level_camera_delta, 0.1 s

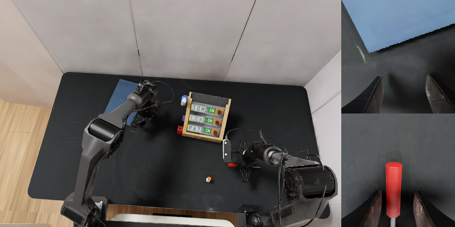R 291 1000 222, -5 100 1, 6 -1 100, 35. L -107 977 407, -12 98 -14, 60 18 78, 47. Camera 1012, 1 91 41, 100 -1 0

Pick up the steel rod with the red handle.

R500502495499502501499 L539495446495540493499
